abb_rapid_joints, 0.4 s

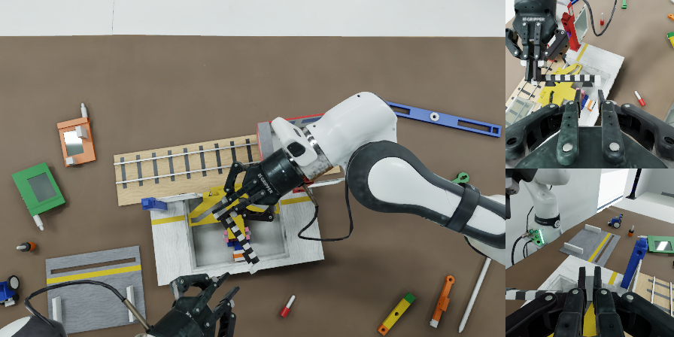R joints 145 -77 -94 -101 -3 122 -90, 472 66 211, -52 81 -28, 83 56 7, 10. L joints -78 -40 30 -153 35 154 -15, 346 51 257, 41 -48 -78, -82 -57 -8, 25. Camera 454 15 873, 15 -1 -99, 0 -100 1
T_ROB_R: MoveAbsJ [144.8,-77.3,-93.6,-100.5,-3.0,122.4,-90.0], vmax, fine, tool0;
T_ROB_R: g_MoveTo 9.6;
T_ROB_L: MoveAbsJ [-78.0,-40.4,29.8,-153.0,35.0,153.8,-14.7], vmax, fine, tool0;
T_ROB_L: g_MoveTo 24.9;

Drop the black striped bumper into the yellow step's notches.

T_ROB_R: MoveAbsJ [146.4,-81.3,-92.3,-98.3,-0.5,122.0,-92.6], vmax, fine, tool0;
T_ROB_R: g_MoveTo 0.0;
T_ROB_L: MoveAbsJ [-78.2,-37.8,30.4,-153.4,35.6,158.1,-14.6], vmax, fine, tool0;
T_ROB_L: g_MoveTo 25.3;
